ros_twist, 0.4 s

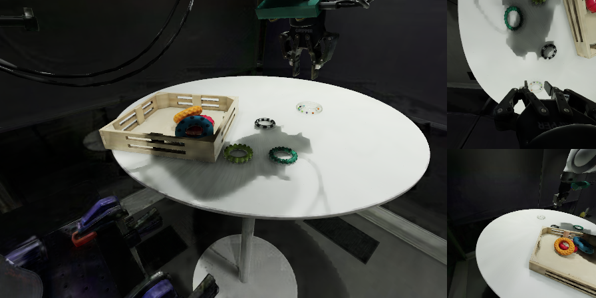R 707 -11 151, 19 -2 -98, 0 100 -3, 48. Camera 167 -317 291, 55 64 -53, 75 -66 -2

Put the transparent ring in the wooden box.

twist: {linear: {x: 0.104, y: 0.049, z: -0.042}, angular: {x: 0.02, y: -0.07, z: 0.02}}
gripper: {position: 0.048}
